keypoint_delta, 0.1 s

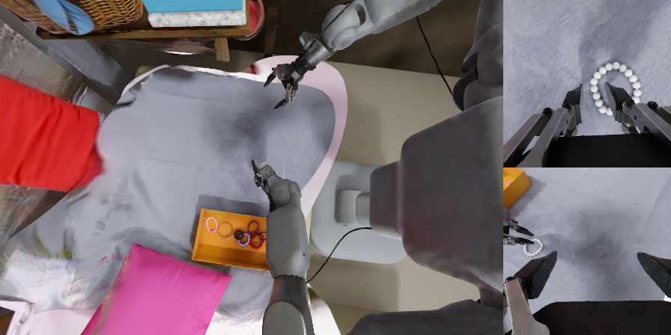R 66 680 414, -59 77 -24, -37 1 93, 100. L 34 899 161, -23 91 36, 84 0 54, 28. Camera 915, 0 98 21, 100 0 0

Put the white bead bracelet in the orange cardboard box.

R500500500501500496498501505 L499505502504500503497500498
